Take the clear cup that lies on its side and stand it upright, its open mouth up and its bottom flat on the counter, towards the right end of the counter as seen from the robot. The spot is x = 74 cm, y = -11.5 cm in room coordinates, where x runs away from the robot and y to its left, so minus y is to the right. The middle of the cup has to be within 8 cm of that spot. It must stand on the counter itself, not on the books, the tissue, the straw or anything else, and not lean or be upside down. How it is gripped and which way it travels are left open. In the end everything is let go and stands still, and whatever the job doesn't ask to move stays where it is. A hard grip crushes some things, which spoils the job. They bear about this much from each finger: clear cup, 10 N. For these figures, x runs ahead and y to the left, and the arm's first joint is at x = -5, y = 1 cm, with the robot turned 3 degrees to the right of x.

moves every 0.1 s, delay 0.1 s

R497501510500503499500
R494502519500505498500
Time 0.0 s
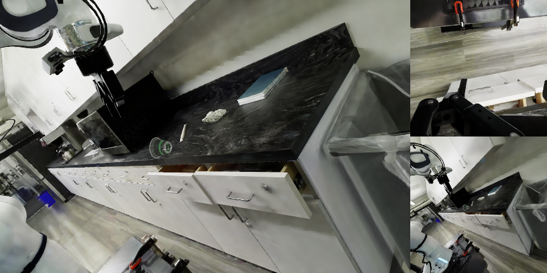C518 R432515400479598495443492582088e346440341

R489504533500509497500
R485506544501511497500
R486507540501511497500
R486508541501512497500
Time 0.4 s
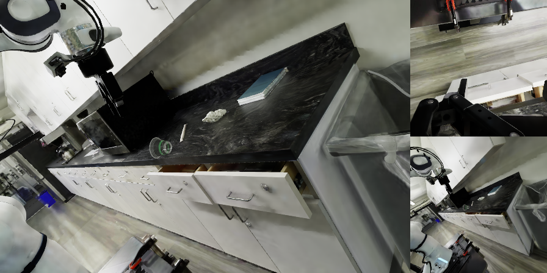C518 R429516410482598496449494586088e346440343

R486508543502513497500
R485509547502514496500
R484509549502514496500
R483510550501514496500
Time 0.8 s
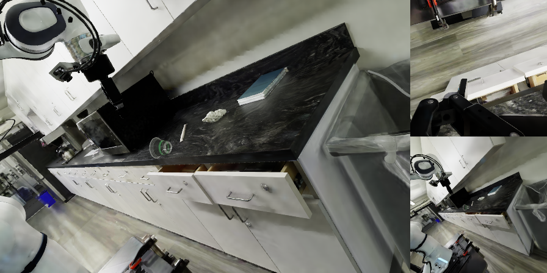C518 R426518420485599498458495591088e346439344

R483510550501515497500
R488508535501511498500
R488508535502511498500
R488508538502512498500
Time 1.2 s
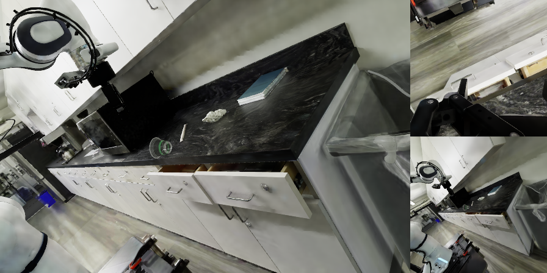C518 R421521434489599500469497595088e347439348

R486509545502514497500
R488507535501511498500
R487508537501511498500
R488508540502512498500
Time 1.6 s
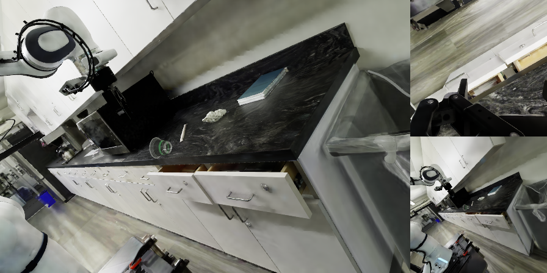C518 R417523444493600501479498598088e348438350

R486508547502513498500
R489505537502510499500
R488506540501511499500
R489507542501512499500
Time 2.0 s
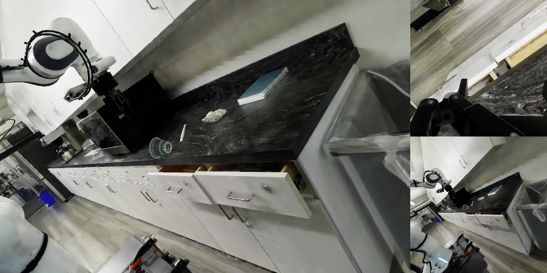C518 R413526454496600502488497599088e350438354

R487508548501513498500
R490506538501510498500
R491508538501510498500
R493509539500511497500
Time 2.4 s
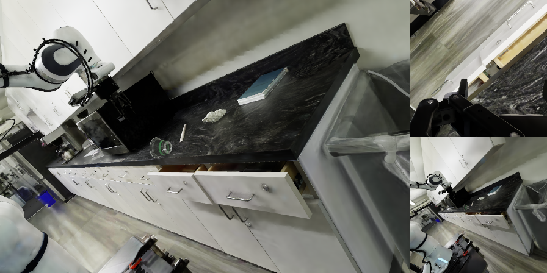C518 R409529463498600504498496600088e352438359

R492510544500513496500
R489512549500513495500
R488514552500514495500
R488515552500514496500
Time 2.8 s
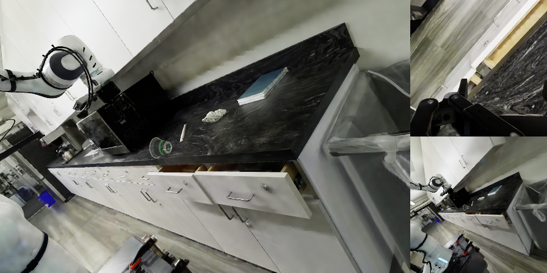C518 R404533476503600505510495599088e357438365

R494511539500510497500
R495511539500510498500
R495512541500511497500
R492514546500513496500
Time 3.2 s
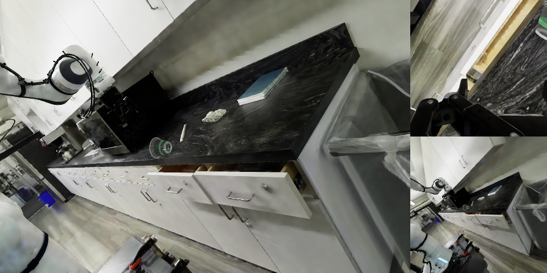C518 R401537486507600504520495598088e363440373

R493511538500510497500
R492514540501510498500
R493515542501511497500
R492517547501513496500
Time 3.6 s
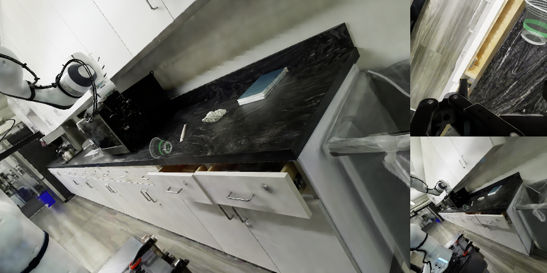C518 R398541496510599503530494595088e368442381

R493513538501510497500
R492516539501510498500
R494518540500511497500
R495519542500512497500
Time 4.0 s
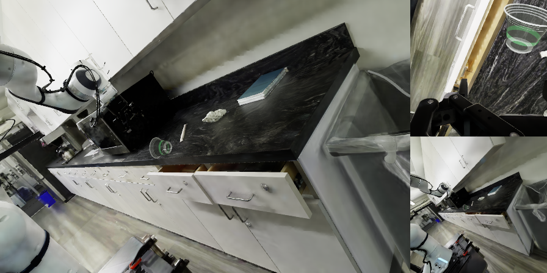C518 R395546506514599503539492592088e372447389

R496516535500510497500
R498517530499507498500
R500515525499505499500
R502512522499503499500
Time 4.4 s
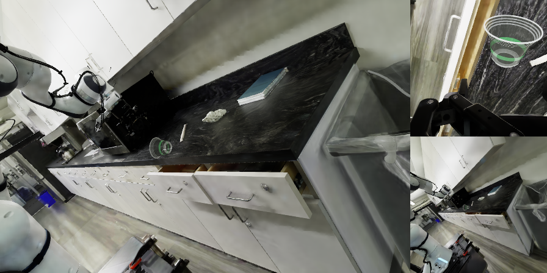C518 R392552515515599503545490589088e375451397

R502511519498503499500
R502509517498502499500
R502507514
R502506513
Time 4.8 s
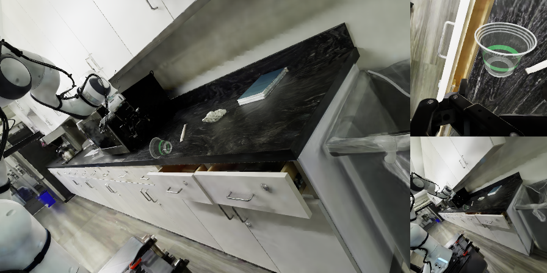C518 R391555519515599503545491589088e377455402

R503505511
R503505510
R503504510
R503503507499502498500
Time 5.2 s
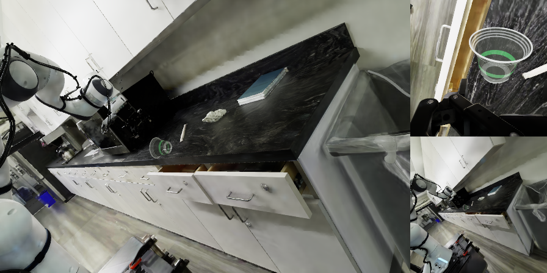C518 R391557521515599503545491589088e377457404

R503501505499502498500
R503500503
R504498503
R504498502
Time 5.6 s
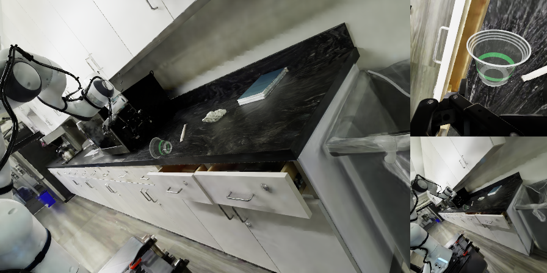C518 R391558522515599503546491589088e378458405

R503499502
R502500501
hold
hold
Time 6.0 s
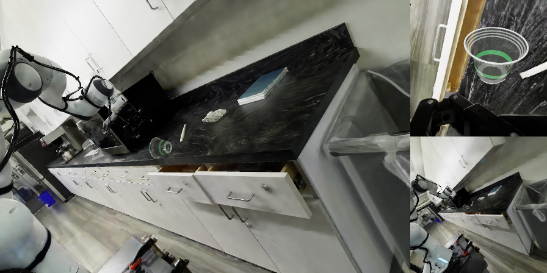C518 R392558523516599502547491588088e377458406

hold
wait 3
R503511497
R506522494
R507535494
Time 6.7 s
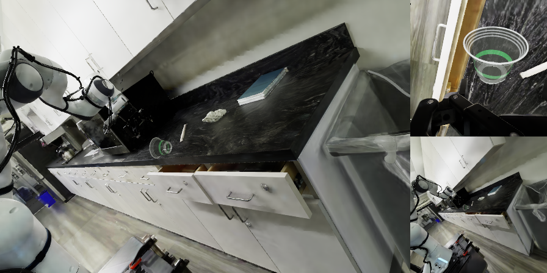C518 R393559522517599501547491588088e378459407

R507541496
R505541497
R503535499
R501524499
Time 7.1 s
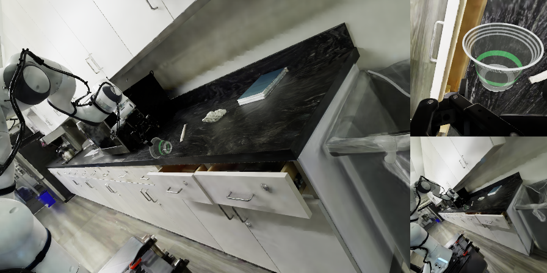C518 R395570521516599500547493588088e379462409

R500518499
R500514499
R500512499
R500512499
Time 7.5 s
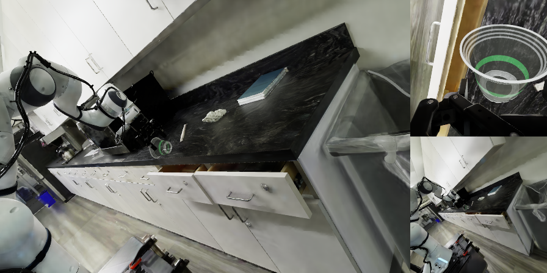C518 R396575522516599500547493588088e380464411

R500512499
R500510499
R500510499
R500510499
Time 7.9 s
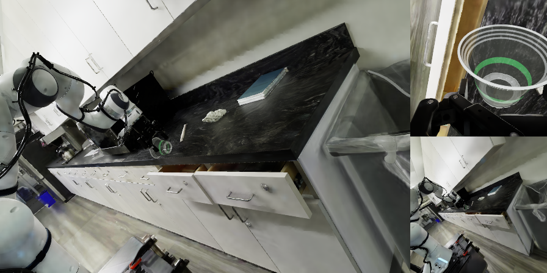C518 R396578522517599500547492588088e381465412

R499509499
R499506498
R498504498
R498502498
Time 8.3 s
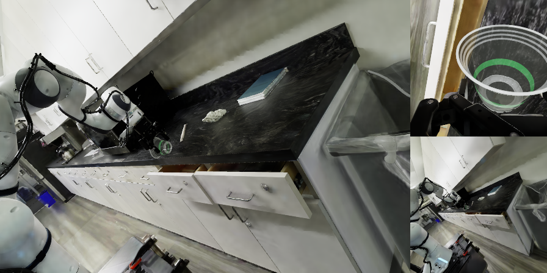C518 R397579522516599500547493588088e381466412

R498502498
R498502498
R499502497
R499500497
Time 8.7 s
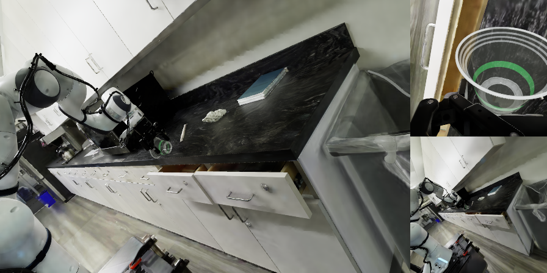C518 R396580522516599501547491588088e381466412

R500498497
R500496497
R501495497
R501496498
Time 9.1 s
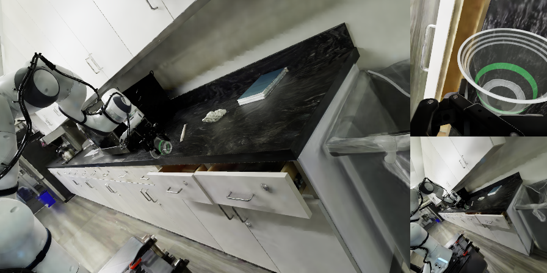C518 R396580522516599502547491588088e381465412

R501498499
hold
hold
hold
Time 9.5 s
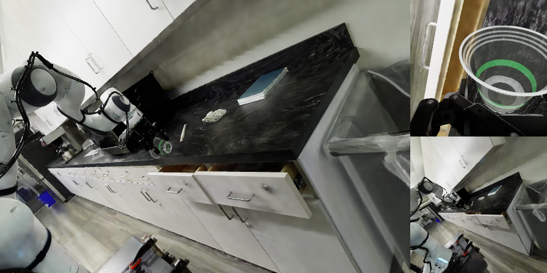C518 R396580521517599502547491588088e381465411

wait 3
R499501501500500500484
R499501501500500500484
R499501501500500500486
hold
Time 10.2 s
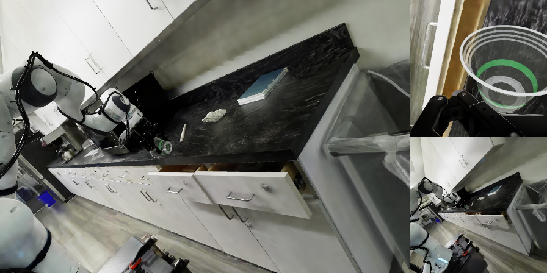C518 R396580521517599502547491588073e381465411

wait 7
R500498501
R500495501
R500491501
R500486501
R500476501
R500467500
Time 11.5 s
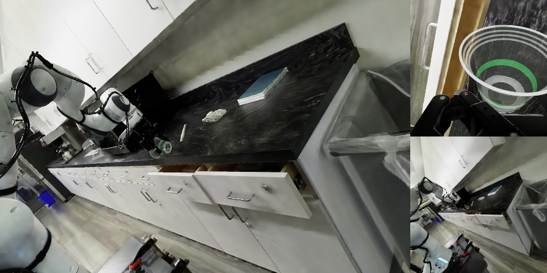C518 R396579522517599502546490588073e380464411

R501470498
R500476497
R500485496
R499491496498500502500
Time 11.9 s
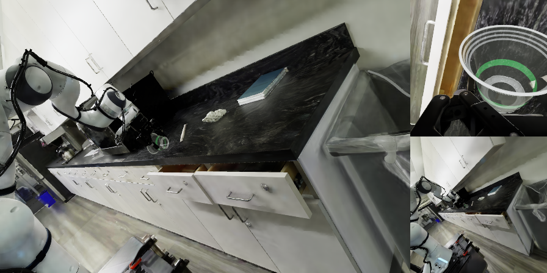C518 R396573522519598503546488588073e380462410

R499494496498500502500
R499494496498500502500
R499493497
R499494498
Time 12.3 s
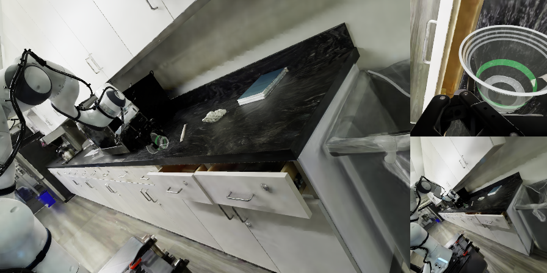C518 R396572522518598502547490587073e379462409

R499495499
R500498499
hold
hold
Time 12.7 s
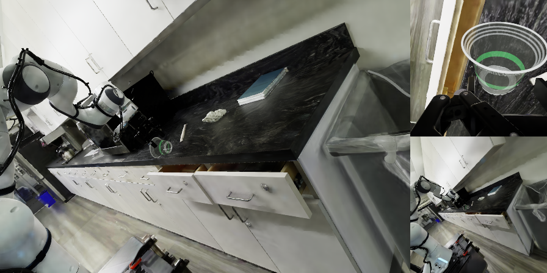C518 R396570521517599502547491588072e379462409

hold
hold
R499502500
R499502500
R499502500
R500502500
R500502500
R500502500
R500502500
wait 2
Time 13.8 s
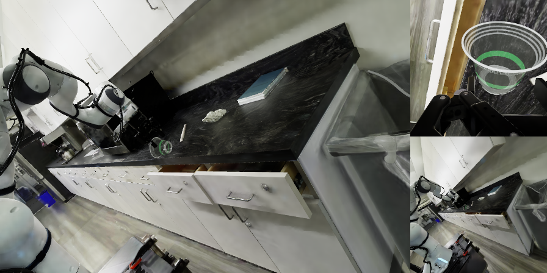C518 R396571521517599501546491588072e379462409

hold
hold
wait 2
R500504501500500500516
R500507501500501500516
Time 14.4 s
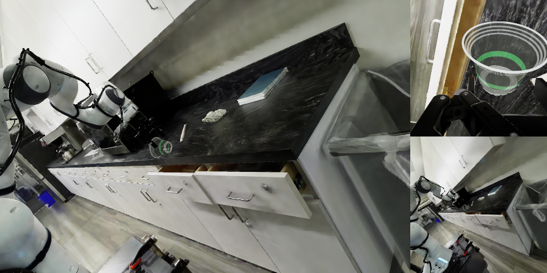C518 R396571521517599501546491588074e379462409

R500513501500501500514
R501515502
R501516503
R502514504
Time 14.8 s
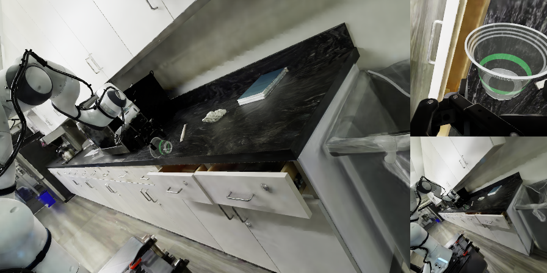C518 R395575520516599500546493588088e380463410

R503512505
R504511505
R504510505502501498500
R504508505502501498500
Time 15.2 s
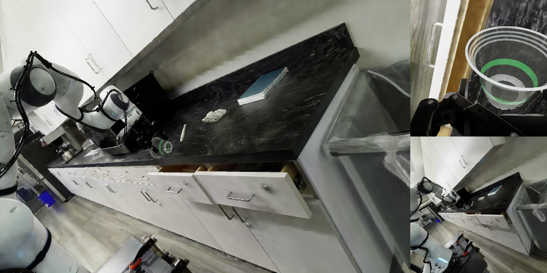C518 R395578521515599500547493588088e381464411

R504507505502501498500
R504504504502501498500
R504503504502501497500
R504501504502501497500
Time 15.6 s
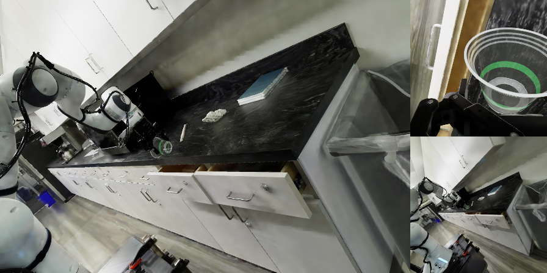C518 R395580521514599500547493588088e381465412

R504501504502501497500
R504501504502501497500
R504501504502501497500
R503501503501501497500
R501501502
